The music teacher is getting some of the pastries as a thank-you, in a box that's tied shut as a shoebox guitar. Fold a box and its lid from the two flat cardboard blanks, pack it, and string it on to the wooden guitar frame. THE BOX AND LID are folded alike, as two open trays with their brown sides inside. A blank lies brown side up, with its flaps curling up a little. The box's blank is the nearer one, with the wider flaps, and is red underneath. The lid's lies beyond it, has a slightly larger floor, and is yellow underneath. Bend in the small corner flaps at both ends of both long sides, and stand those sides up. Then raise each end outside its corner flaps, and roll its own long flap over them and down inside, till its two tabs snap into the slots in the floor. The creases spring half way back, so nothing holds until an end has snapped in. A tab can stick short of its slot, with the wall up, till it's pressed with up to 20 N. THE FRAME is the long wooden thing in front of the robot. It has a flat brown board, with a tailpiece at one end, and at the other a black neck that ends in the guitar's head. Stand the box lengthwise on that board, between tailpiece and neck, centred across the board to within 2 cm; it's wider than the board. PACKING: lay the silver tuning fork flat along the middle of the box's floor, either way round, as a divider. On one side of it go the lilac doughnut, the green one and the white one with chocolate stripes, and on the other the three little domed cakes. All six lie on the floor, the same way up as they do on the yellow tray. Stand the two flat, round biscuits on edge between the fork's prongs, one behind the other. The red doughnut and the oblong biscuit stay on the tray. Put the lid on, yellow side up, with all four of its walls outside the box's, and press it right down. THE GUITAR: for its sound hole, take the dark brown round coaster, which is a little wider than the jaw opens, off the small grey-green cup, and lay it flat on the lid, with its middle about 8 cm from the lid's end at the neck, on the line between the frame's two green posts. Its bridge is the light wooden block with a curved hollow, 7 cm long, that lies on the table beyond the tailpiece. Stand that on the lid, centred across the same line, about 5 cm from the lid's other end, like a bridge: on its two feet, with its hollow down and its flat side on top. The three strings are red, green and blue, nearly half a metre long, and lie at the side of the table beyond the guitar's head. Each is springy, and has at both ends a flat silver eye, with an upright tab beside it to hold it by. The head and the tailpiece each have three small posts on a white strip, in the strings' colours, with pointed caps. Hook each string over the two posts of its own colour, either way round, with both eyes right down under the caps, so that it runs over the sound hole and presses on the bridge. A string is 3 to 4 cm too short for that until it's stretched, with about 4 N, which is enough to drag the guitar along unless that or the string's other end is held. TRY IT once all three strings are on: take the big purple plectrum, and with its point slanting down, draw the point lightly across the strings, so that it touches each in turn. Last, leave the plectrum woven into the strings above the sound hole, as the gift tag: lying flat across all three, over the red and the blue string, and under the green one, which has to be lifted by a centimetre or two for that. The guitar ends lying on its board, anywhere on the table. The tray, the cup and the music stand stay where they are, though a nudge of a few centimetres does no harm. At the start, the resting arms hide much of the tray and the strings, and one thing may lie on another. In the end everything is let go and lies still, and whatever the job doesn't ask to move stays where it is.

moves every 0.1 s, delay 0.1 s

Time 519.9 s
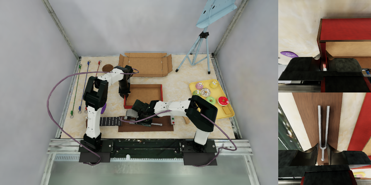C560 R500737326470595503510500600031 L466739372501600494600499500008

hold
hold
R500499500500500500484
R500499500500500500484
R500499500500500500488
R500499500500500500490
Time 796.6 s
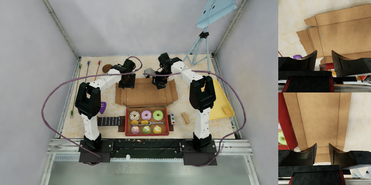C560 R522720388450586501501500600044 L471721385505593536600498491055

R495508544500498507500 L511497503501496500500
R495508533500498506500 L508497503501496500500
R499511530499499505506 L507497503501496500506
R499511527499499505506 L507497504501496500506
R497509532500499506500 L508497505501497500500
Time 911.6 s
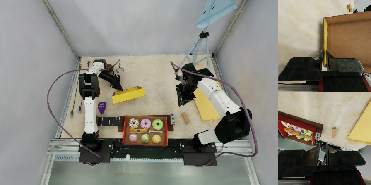C560 R553701343481598506596518520022 L460733388583550476521431431011

R509511485494510489500 L499489512509500501491
R508511487495508490500 L499489512509500501491
R507510488496507490500 L499489512510500501491
R506509488496506491500 L499489512509500501491
R505509489496505491500 L499489512510500501491
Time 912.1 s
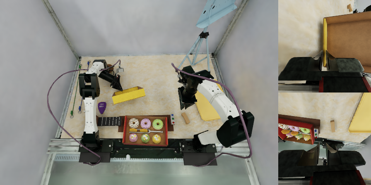C560 R555700337490599504599510508022 L460733387583550476521431431011

R506510490496505492500 L499489512510500501491
R506510490496505492500 L499489512510500501491
R506510492497504493500 L499489512510500501491
R505510495498502493500 L499489512510500501491
R503511497498501494500 L499489511509500501491
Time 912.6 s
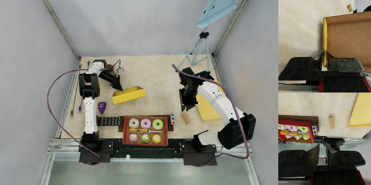C560 R556699334495600502600505501022 L460733388583550477522432430010

R503512499498500495500 L498490509507500501491
R503512500498500495500 L499492504503499500491
R503512500498499496500 L499493500
R503512500498499496500 L500493499
R503512501498499496500 L500493499
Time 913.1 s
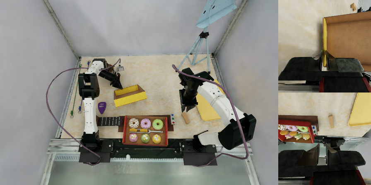C560 R556699333496600502600504500022 L459732391582553480522438425010

R503512501498499496500 L500493499
R503512501498499496500 L500493499
R503512501498499496500 L500494499
R503512500498499496500 L500493499
R502511501498499496500 L500493499
R500508503 L500494499
R499506504 L500494499
R499506504 L500494498
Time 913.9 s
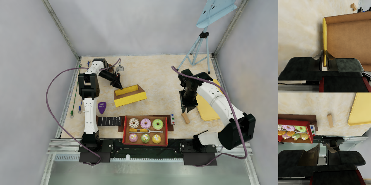C560 R557700332498600500600502500022 L459732391582553480523438425010

R499506505 L500494498
R499506504 L500494498
R499506504 L500494498
R499506504 L500494498
R499506504 L500494498
R499506504 L500494498
R499505504 L501494498
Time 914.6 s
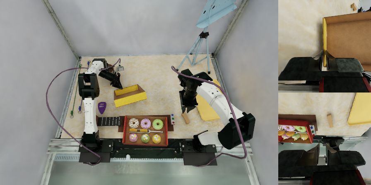C560 R558701332499600500600501501022 L459732391582554481523438425010

R499504503 L501494498
R499502502 L501494497
L501494498
L501494498
L501494498
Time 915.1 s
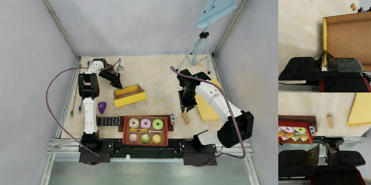C560 R557702333500600500600500501022 L459732391582554481523438425010

L500494497499495499491
L500494497500490499491
L500494497500485499491
L500495499500482499491
L499496503499481498491
L498496506500480498492
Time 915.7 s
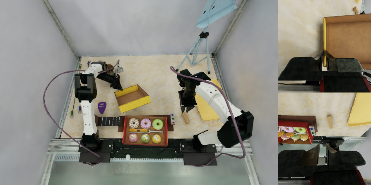C560 R557702333500600499600500501022 L460731388583555491531441426009

L498497507500479498492
L497497506500479498492
L498497505500479499492
L499497506500479500492
L499498505500479500492
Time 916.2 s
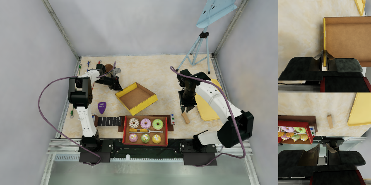C560 R557702333500600499600500501022 L460731387582556511548444432009

L500498504501480501492
L501498504501480501492
L502498503501480501492
L503498502501481501492
L504498501501481501492
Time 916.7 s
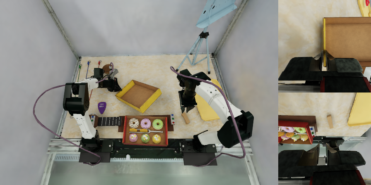C560 R557702333500600499600500501022 L458730387574558533565449443009

L505498501501482501492
L504498501501482502492
L505498502501483503492
L505498502501483504492
L505498502501484505492
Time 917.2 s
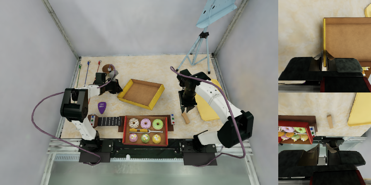C560 R557702333500600499600500501022 L460730386563561549578456455009

L503498501501483505492
L502499502502483506492
L501499501502482506492
L501499502502482506492
L500499502502482506492
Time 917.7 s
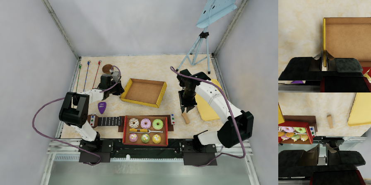C560 R557702333500600499600500501022 L463729385548564560588465466009

L499499502502483506492
L499499503502484506492
L500500503501485507492
L500500503501486507492
L501500502500487508492
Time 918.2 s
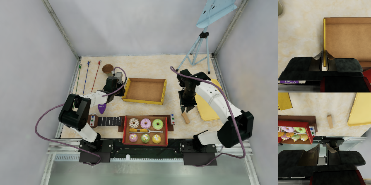C560 R557702333500600499600500501022 L464729384531565569595476479009

L501500502500488508492
L502501501499489508492
L503501501499489508492
L503501502498489508492
L503501504499489508492
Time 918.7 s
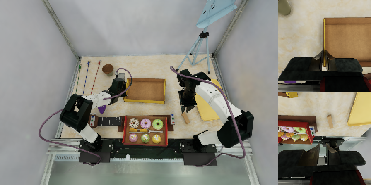C560 R557702333500600499600500501022 L465729383517567573599488488009

L503501505499489508492
L503503505500489509492
L502503505499491506492
L500503506499493504492
L498502506499494502492
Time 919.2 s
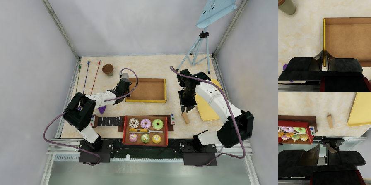C560 R557702333500600499600500501022 L467729383505567574600498496009

L498503505499496501492
L499503505499496501492
L499503505499497501492
L500503505499497501492
L499503505499497501492
L499503505499497501492
L499503505499497501492
L499503505499497501492
L499503505499497501492
L500503504
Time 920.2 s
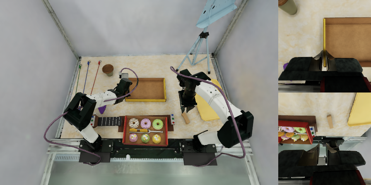C560 R557702333500600499600500501022 L467729383502567574600498498009

L500502503
hold
hold
hold
hold
hold
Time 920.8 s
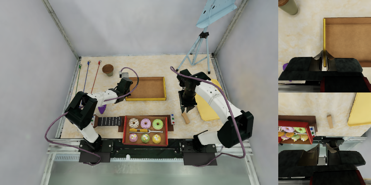C560 R557702333500600499600500501022 L467729385501567574600499500009

L499502499
L499502499
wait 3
L500505499
L500508499
L500510499
L500513498
L500515498
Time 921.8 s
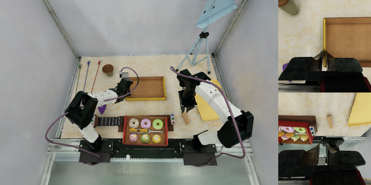C560 R557702333500600499600500501022 L467729385500567574600499501009

L499519496
L499519494497501501492
L498519492496501501492
L498519490495502501492
L497519489495502501492
